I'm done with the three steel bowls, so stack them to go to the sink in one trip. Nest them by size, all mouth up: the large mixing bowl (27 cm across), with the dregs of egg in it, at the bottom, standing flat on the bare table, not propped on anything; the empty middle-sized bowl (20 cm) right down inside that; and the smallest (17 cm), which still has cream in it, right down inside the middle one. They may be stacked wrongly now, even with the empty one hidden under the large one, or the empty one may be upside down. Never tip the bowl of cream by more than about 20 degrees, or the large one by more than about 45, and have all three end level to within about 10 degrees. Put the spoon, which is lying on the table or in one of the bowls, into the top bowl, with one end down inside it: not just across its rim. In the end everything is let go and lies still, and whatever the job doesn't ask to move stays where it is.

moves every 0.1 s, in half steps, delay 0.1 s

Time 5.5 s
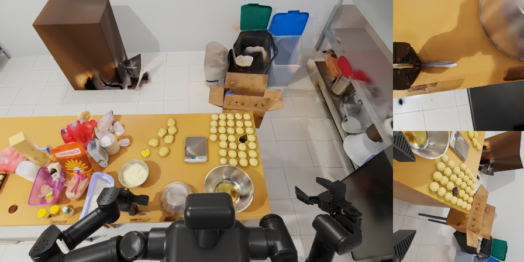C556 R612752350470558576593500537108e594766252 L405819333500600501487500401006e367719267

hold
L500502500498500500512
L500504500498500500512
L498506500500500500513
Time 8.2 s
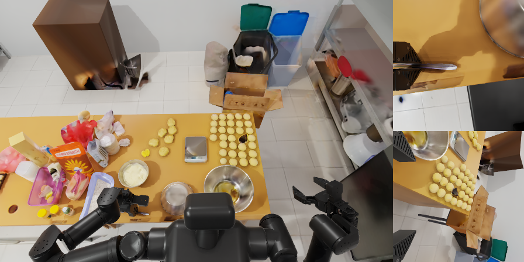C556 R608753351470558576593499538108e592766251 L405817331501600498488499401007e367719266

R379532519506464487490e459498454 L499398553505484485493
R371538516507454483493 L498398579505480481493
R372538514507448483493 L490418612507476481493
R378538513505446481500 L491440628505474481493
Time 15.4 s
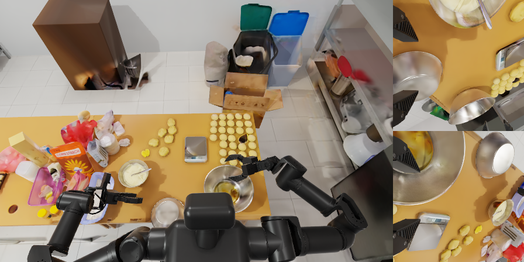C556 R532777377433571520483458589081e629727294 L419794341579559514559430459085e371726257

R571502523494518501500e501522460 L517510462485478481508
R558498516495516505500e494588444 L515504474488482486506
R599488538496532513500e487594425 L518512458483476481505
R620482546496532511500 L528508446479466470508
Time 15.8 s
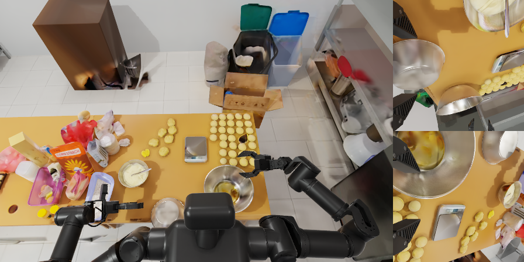C556 R547776382434570527497462592081e631722287 L422795334584550522554420476093e376731246

R629480551496528509500 L531518426472458465507
R612480546499516506500 L537518417473462467511
R597484539500508502500 L540518412475464469508
R566488528 L545520417480474478506e581500419
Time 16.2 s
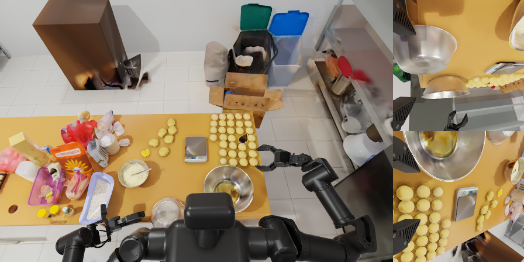C556 R572772391435567535513465593081e630729281 L429797318585534540534406507104e390734229

R541492520e499502508 L548520425486484485500e572496436
R517498507e497508504 L538514456495492493500
R508498503 L529510477
L516504493
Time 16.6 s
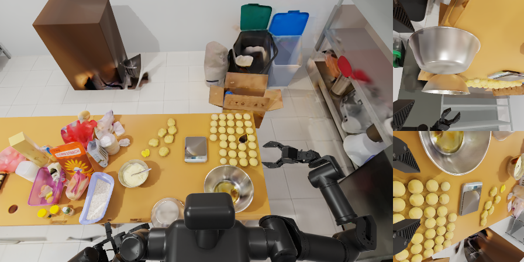C556 R577771394435567535514465592081e630728283 L436800308584531545527405514106e400734219

L507502497
hold
hold
hold
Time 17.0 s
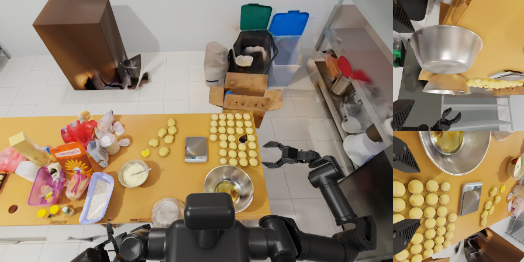C556 R577771394435567536514464592081e630729282 L437801308584531545527405514106e401735219

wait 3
L504518501
L508536501
L517560507
L524576514
L544554524
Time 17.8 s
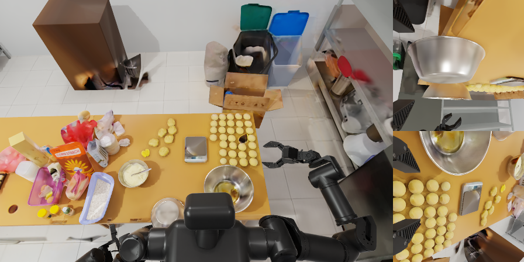C556 R577771394435567536514464592081e630729282 L440810308584532545528405515106e402739220

L559526533
L565504536
L564494538
L544480526
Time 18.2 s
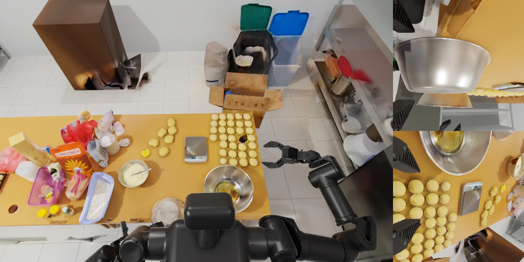C556 R577771394435567536514464592081e630729282 L452816315584532545528405515106e406747222

L524470516
L505460509
L497450504502498498500
L487440504503498494484
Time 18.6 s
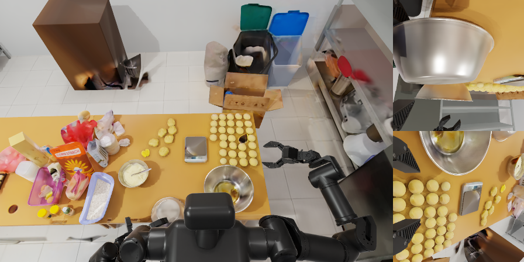C556 R577771394435567536514464592081e630729282 L456809317584530545526405515106e408747222

L481436503503496492484
L478436510506494491466
L481434515506492489473
L490438525506492487461
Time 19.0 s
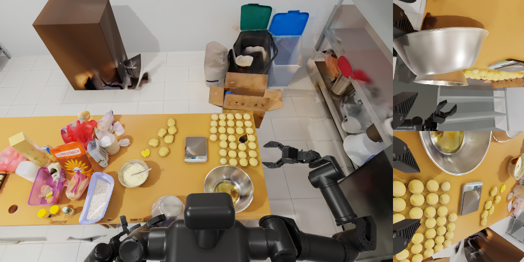C556 R577771394435567536514464592081e630729282 L452794319584521550518402512076e408744219

L497444530507492485472
L507450540509492485460
L516456549508492487472
L521464544506496491467
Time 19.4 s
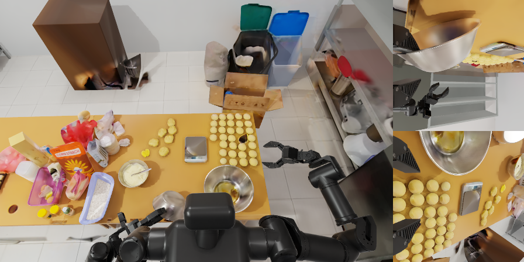C556 R577771394435567536514464592081e630729282 L453784326583512555508401509039e408745220

L520472536503498494478
L514476525503500496481
L510478514502500498490
L505472509502500500489
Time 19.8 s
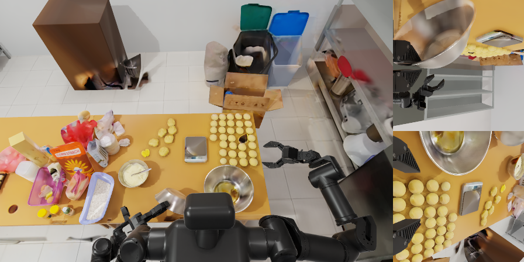C556 R577771394435567536514464592081e630729282 L456779332582508556504400507009e407747222

L503462505502500500494
L500466502502500500495
L500472500500500500495
L500484500500500500495
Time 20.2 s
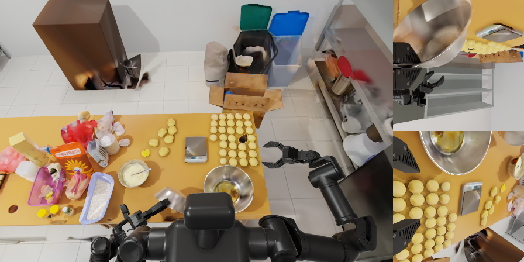C556 R577771394435567536514464592081e630729282 L457773333582507556504400507006e406745221

L500494500
hold
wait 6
L506494509509504504495
L515490517517508509495
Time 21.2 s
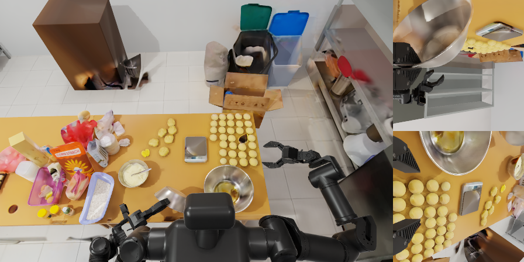C556 R577771394435567536514464592081e630729282 L457772333583507556506400504006e405747223

L531476534534514516495
L545464545547520521495
L553448554555524520495
L555444555559524521495
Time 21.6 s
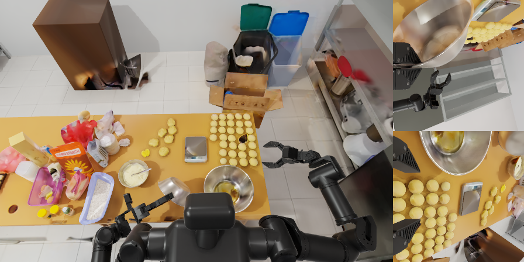C556 R577771394435567536514464592081e630729282 L463768340588506548518404479006e404755231

L555440555560524519495
L556438553560524519495
L556440551560524519495
L557440547560524519495
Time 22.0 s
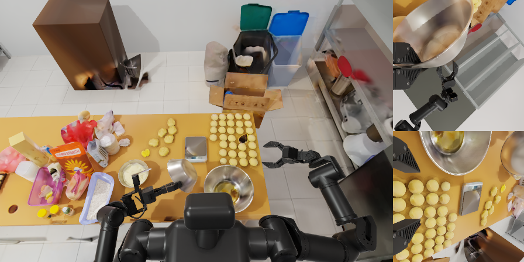C556 R577771394435567536514464592081e630729282 L473758351594503534524425438006e399765251

L555448542557524520495
L554454538557524520495
L553464532555524522495
L554470528555526524495
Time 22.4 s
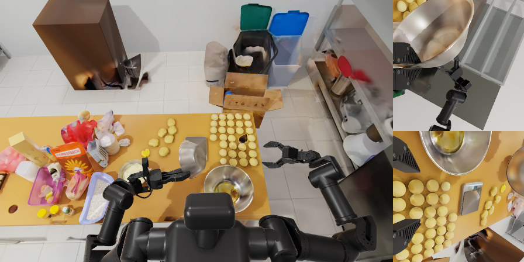C556 R577771394435567536514464592081e630729282 L485748361598508518519466408006e393766276

L553478522555530524495
L552484515553532524495
L551494509548532525495
L550500505548534525495
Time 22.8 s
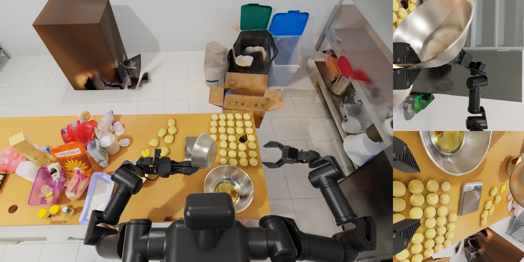C556 R577771394435567536514464592081e630729282 L494746364598521504503501400006e391763294

L549510501548538525495
L547516496546538524495
L546524492544538524495
L544528490544540524495
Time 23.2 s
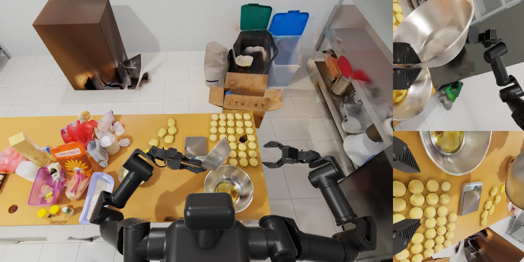C556 R577771394435567536514464592081e630729282 L503749363591541489474533409006e396758312

L540532491542542524495
L536536490543542522495
L534540492545540522495
L532542491545540522495
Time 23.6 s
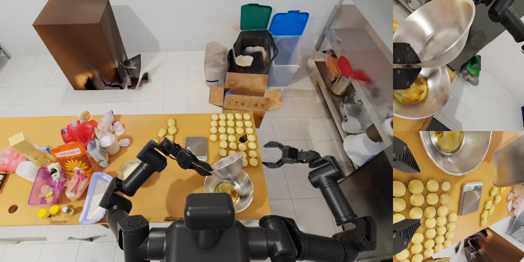C556 R577771394435567536514464592081e630729282 L510757361576561480442551436005e404754325

L527540495545540520495
L523540496545540520495
L520538500547538521495
L518536503549536519495e520460538
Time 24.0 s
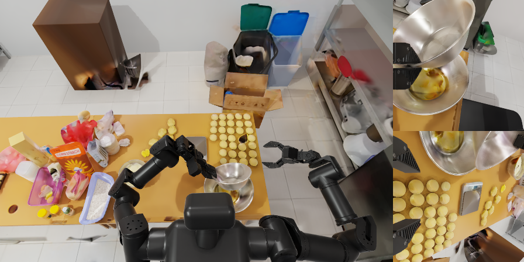C556 R577771394435567536514464592081e630729282 L514766360559579485420555475005e412750334

L513532506552534517495e508454534
L508530510553532520495
L506522511554530518495
L506516511552528517495
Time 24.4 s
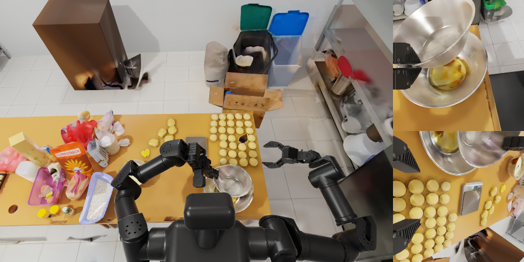C556 R577771394435567536514464592081e630729282 L515773364544589509411542519005e415743340

L505510509540520513495
L506504503529514507495e496476511
L504502501514508502495e493480507
hold
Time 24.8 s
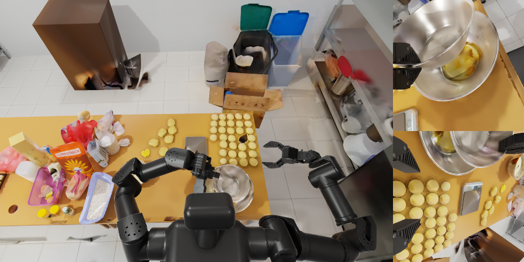C556 R577771394435567536514464592081e630729282 L515775366540588524412530536005e416740341

L503500496
L504500499
L504500499
hold
hold
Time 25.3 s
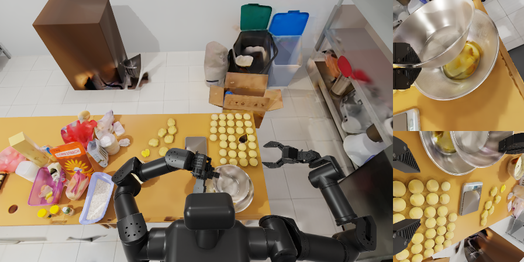C556 R577771394435567536514464592081e630729282 L516775366540588524412530536005e416739342

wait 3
L500512500
L500524502498500498495
L499558504497498493495
L497584508495498493495
L494598501494500497495
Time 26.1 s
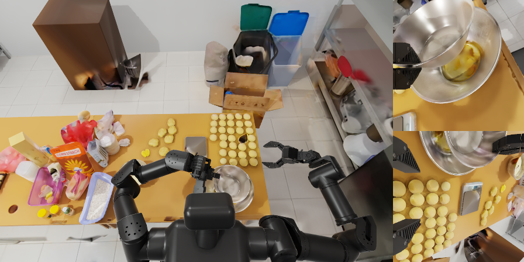C556 R577771394435567536514464592081e630729282 L517782367544587524413534536005e414742340

L496594499496500497495
L497580495
L494568497
L496544497
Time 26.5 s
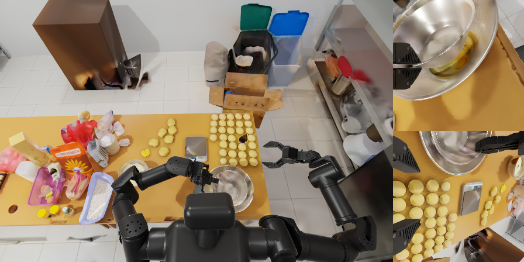C556 R577771394435567536514464592081e630729282 L517798367546586522414536536005e413748335

L494528497
L498512500
L496506499
L498504500
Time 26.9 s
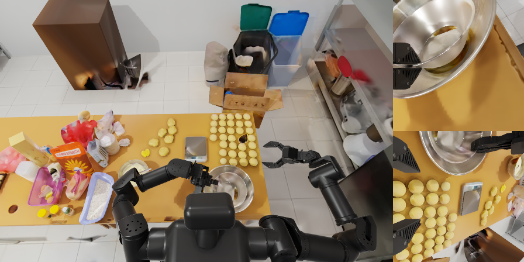C556 R577771394435567536514464592081e630729282 L516803367545586522414536536005e413750334

hold
hold
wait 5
L502498500500500500514
L502498498
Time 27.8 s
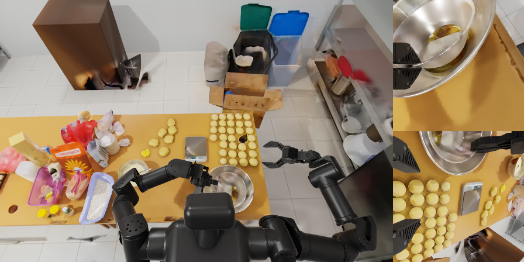C556 R577771394435567536514464592081e630729282 L516803367545587522414536536006e413750334

L507496497500500500513
L509496497500500500507
L505498497500500500507
L505498497500500500505
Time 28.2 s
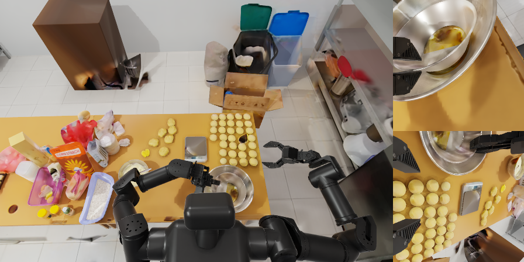C556 R577771394435567536514464592080e630729282 L517803367546586522414536535020e413750334

L503500496
hold
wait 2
L497492495
L491484494
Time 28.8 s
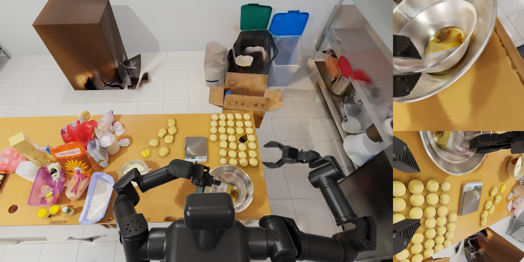C556 R577771394435567536514464592081e630729282 L517802366545586522414536536023e413750334

L479458492
L469434490
L445426492502496498500
L429430489500494498500
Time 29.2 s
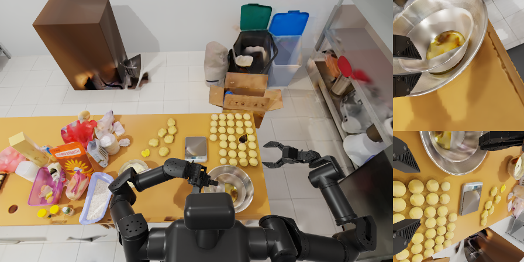C556 R577771394435567536514464592081e630729282 L512794363545587521414537535023e408748332

L397458496497482495505
L377480496491470492505
L363500494486458489505e386480384
L369504495484452487500e396466374
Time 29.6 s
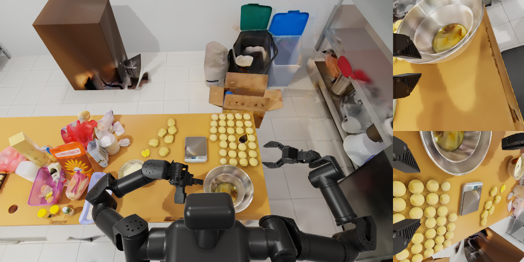C556 R577771394435567536514464592081e630729282 L490787361545586524411542519027e389741320

L371508493482448487500
L375508496482446487500
L379508495480446488500
L381510493480446488500
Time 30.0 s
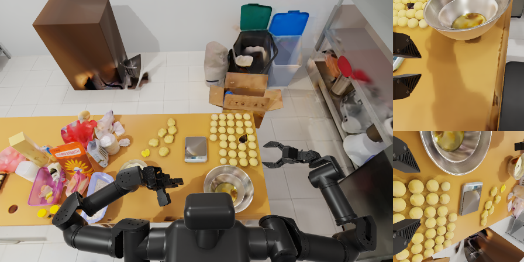C556 R577771394435567536514464592081e630729282 L465788360545585529417551479028e371726296

L385510494482446489505
L381512493479446490505
L379512493480446488505
L370514497480444488500e515394462
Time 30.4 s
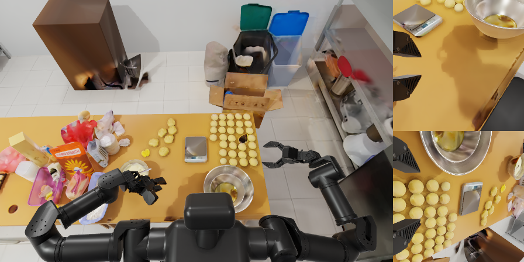C556 R577771394435567536514464592081e630729282 L442790359542584534438553442032e366701281

L363516496479446490500e519410473
L359516495481448491500
L357514495485456491500
L355514495487464494500
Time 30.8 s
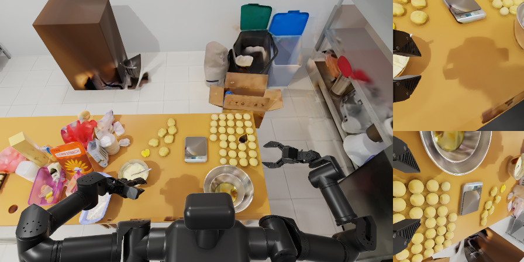C556 R577771394435567536514464592081e630729282 L416792358537586536470548417034e369686275

L376516502492476497500
L394520503496486499500
L436520505498494500500
L464518506
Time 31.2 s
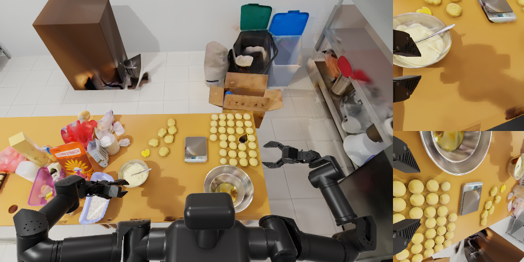C556 R577771394435567536514464592081e630729282 L394796358534587537484544412034e369686274

L489510504
L494504501
hold
hold
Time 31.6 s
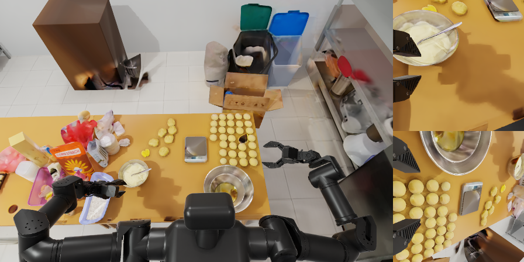C556 R577771394435567536514464592081e630729282 L391797359533587537484544412034e368688275

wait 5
L503508505
L506518509
L513534519
L516544523
L519546522
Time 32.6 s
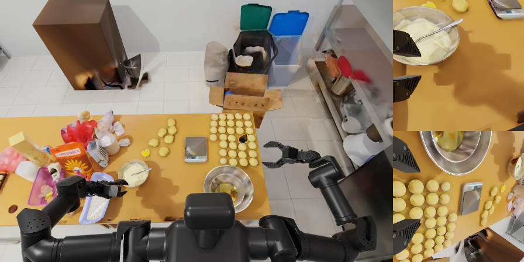C556 R577771394435567536514464592080e630729282 L393804361533587537484544412034e367694277

L517542521
L511530518500500502491
L508518514500500500491
L503506509502500500477
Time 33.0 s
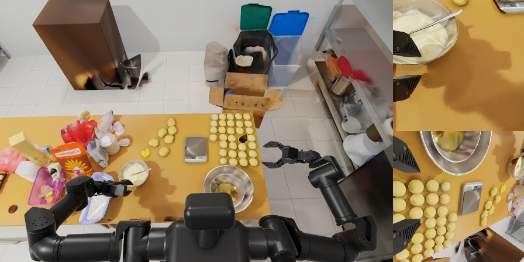C556 R577771394435567536514464592080e630729282 L396811364533587536484543411030e366700280

L501502504502500500481
L502498502500500500478
L502498500500500500487
L500500500500500500494
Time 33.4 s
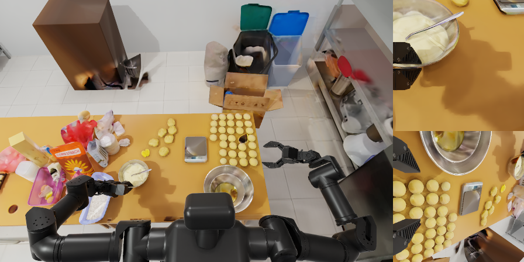C556 R577771394435567536514464592080e630729282 L396811365533587537484544412007e366701280

L500500500500500500494
L500500498500500500494
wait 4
L500490500
L500478500
L508442501500502500494
L517410507502506500494
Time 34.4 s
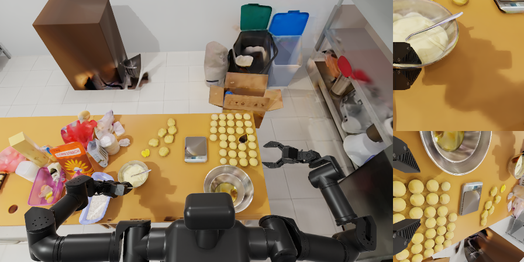C556 R577771394435567536514464592080e630729282 L396809363533588535483542411006e366699280

L545390512504514501494
L570390508504518499494
L599408503504522499494
L612424500504526501494
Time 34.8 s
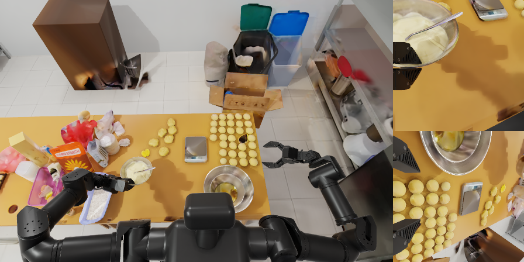C556 R577771394435567536514464592080e630729282 L406791361535588531475540412006e368689277

L627442496502530500494e501494516
L631452497502530500494e495514528
L634464491500532500494
L636468490500532498494
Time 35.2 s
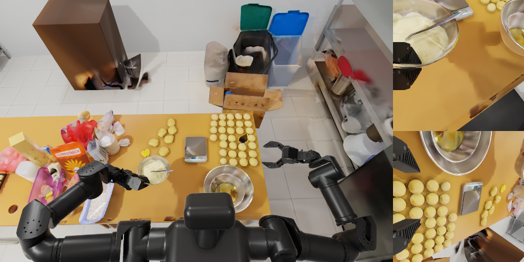C556 R577771394435567536514464592080e630729282 L429782359539590521457538418006e368693280

L636472492502532498494
L636474492502534498494
L640476490501532494494
L643474495501530492494
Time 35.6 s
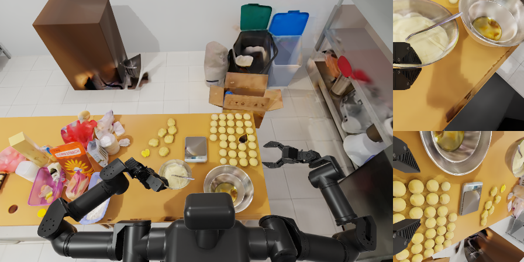C556 R577771394435567536514464592080e630729282 L458780354541591508436534431006e372727295

L638478492503530496494e593618606
L634484489502528498494
L632488487500526498494
L632492487500524500494
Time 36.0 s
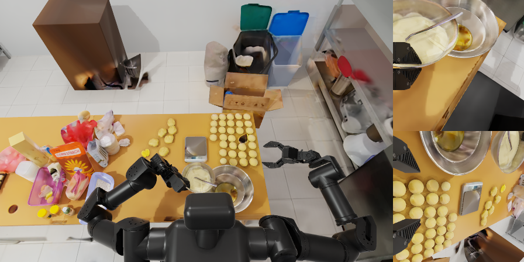C556 R577771394435567536514464592080e630729282 L482778351542591500425534443006e388749312

L628498488500518500494e591504591
L626500486500514498494e583488582
L601512492502508500494
L587520493
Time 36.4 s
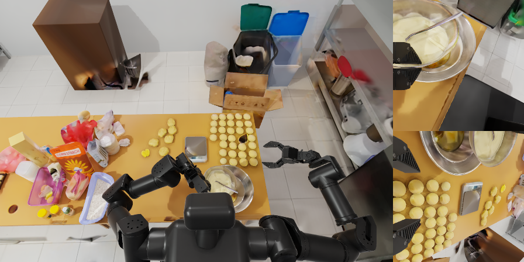C556 R577771394435567536514464592080e630729282 L507779348541591494419534452006e406752328

L551522499
L526518501e505480517
L509508508e491476515
L501498508
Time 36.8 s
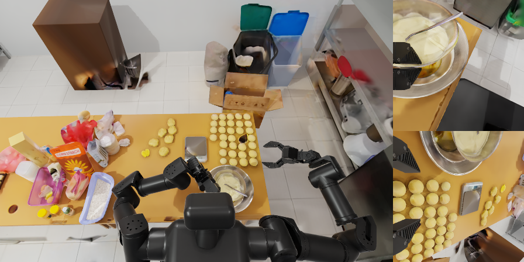C556 R577771394435567536514464592080e630729282 L516784346541591493418533453006e413753332

L503492509
L505492507
L505492507
L505492507
L503494505
L503494505
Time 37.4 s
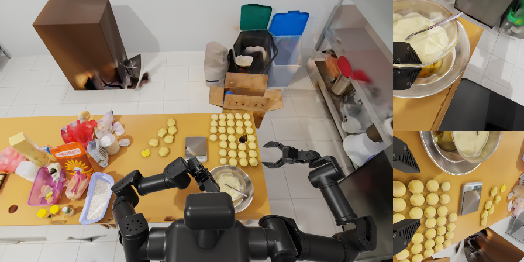C556 R577771394435567536514464592080e630729282 L516784347541591494418533453006e412751333

L502496502
hold
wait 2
L500508500
L500518500
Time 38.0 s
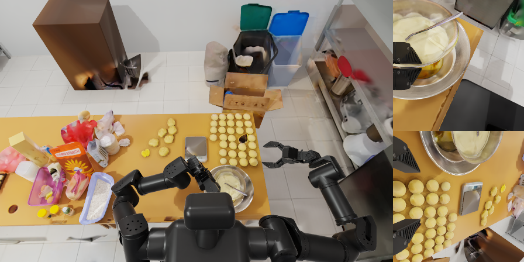C556 R577771394435567536514464592080e630729282 L517784347541591494418534453006e412751333

L498542502498500500494
L496562499e484506487
L494572499e486508485
L492570497
